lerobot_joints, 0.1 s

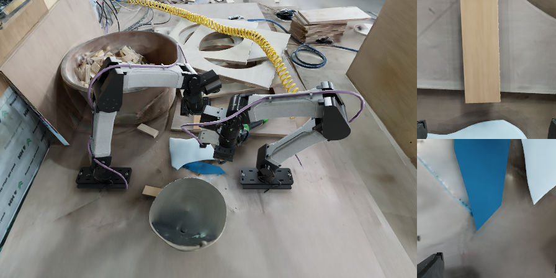R joints 78 60 42 -64 2 -3, 44 -139 110, 8 14 -99, 99 -16 5, 61. L joints -62 114 95 -60 -16 -59, 240 -41 123, 33 -2 -94, -2 -100 2, 67. Camera -442 -95 793, 63 1 -77, 1 -100 0
{"right_j1.pos": 77.8, "right_j2.pos": 59.8, "right_j3.pos": 42.4, "right_j4.pos": -63.8, "right_j5.pos": 2.4, "right_j6.pos": -3.4, "right_grip.pos": 68, "left_j1.pos": -61.9, "left_j2.pos": 114.2, "left_j3.pos": 95.1, "left_j4.pos": -60.3, "left_j5.pos": -16.5, "left_j6.pos": -59.4, "left_grip.pos": 75}

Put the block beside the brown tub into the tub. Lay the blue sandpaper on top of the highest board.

{"right_j1.pos": 76.7, "right_j2.pos": 60.4, "right_j3.pos": 39.8, "right_j4.pos": -60.9, "right_j5.pos": -0.8, "right_j6.pos": -6.2, "right_grip.pos": 68, "left_j1.pos": -62.2, "left_j2.pos": 114.5, "left_j3.pos": 92.7, "left_j4.pos": -57.3, "left_j5.pos": -20.0, "left_j6.pos": -60.5, "left_grip.pos": 75}
